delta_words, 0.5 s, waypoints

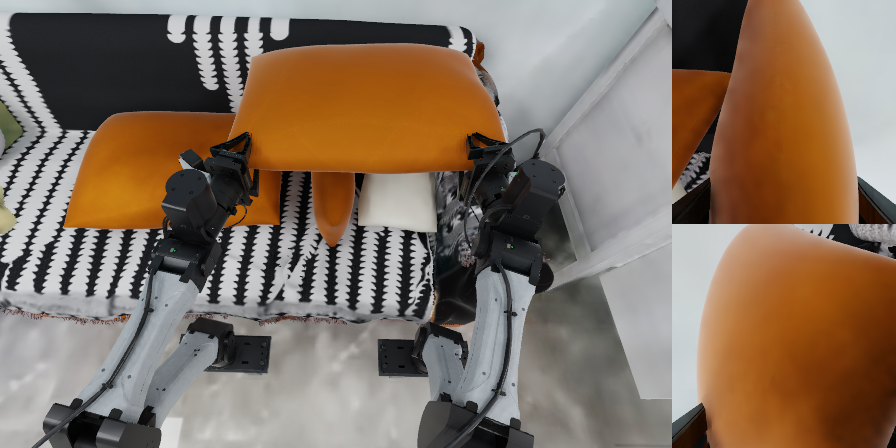R 260 509 414, -11 22 97, 10 97 -21, 69. L -156 526 424, 30 10 95, -3 -99 11, 63. Camera 849, 2 89 46, 100 -2 0

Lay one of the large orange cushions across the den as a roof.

R right 83 down 16 near 39 tipaway 2 ccw 4 close 38 L right 88 down 37 near 27 tipaway 1 ccw 5 tipright 1 close 39
